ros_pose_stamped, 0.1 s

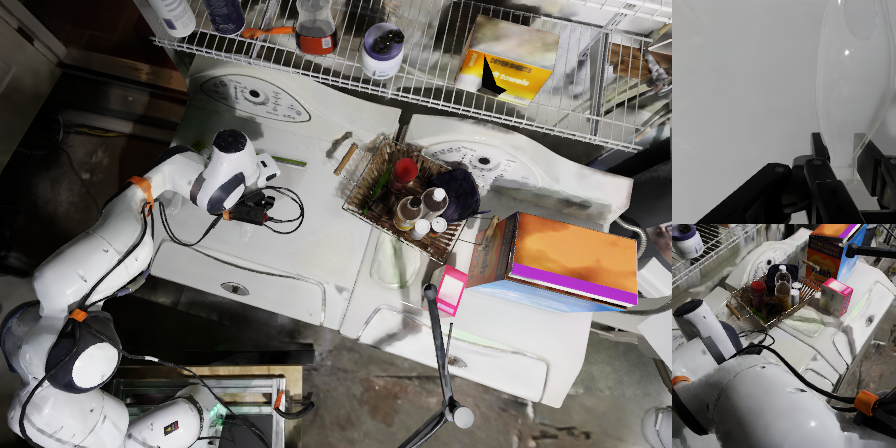R 552 -179 82, -19 4 -98, 22 97 0, 20. Camera 259 -409 1210, 22 0 -98, -1 -100 0
pose: {position: {x: 0.5519, y: -0.1794, z: 0.0823}, orientation: {x: -0.111, y: -0.989, z: -0.010, w: 0.096}}
gripper: {position: 0.0202}

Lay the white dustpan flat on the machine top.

pose: {position: {x: 0.5651, y: -0.1829, z: 0.0700}, orientation: {x: -0.110, y: -0.990, z: -0.010, w: 0.090}}
gripper: {position: 0.0000}
